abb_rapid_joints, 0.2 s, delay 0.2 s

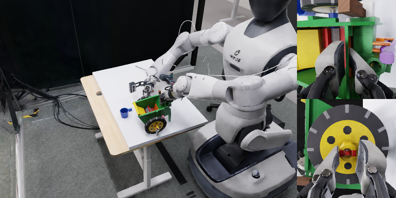R joints -64 -26 25 -65 71 -38 50, 454 -297 78, 59 80 -7, -1 -8 -100, 23. L joints 2 -86 21 -87 25 -2 -29, 403 -181 149, 26 -60 -76, -93 6 -36, 4. Camera 880 695 971, -32 -71 -63, -91 41 0
T_ROB_R: MoveAbsJ [-63.6,-25.6,25.3,-64.9,70.8,-38.4,50.1], vmax, fine, tool0;
T_ROB_R: g_MoveTo 23.1;
T_ROB_L: MoveAbsJ [1.6,-86.5,20.8,-86.9,24.6,-1.7,-28.5], vmax, fine, tool0;
T_ROB_L: g_MoveTo 3.8;

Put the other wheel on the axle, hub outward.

T_ROB_R: MoveAbsJ [-63.5,-25.8,25.1,-65.8,70.1,-38.2,48.8], vmax, fine, tool0;
T_ROB_R: g_MoveTo 0.0;
T_ROB_L: MoveAbsJ [1.6,-86.6,20.8,-86.9,24.6,-1.7,-28.6], vmax, fine, tool0;
T_ROB_L: g_MoveTo 0.0;
